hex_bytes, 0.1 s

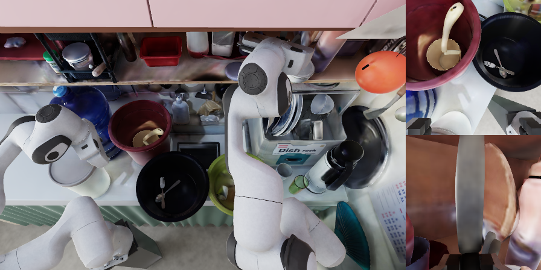R 240 479 615, 46 29 84, 89 -6 -46, 15. L -388 827 424, 18 98 10, 50 0 -87, 78. Camera 1233, 0 86 51, 100 0 0

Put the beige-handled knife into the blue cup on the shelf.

7A47F78247F17AB7E7DD2800800800800800800000
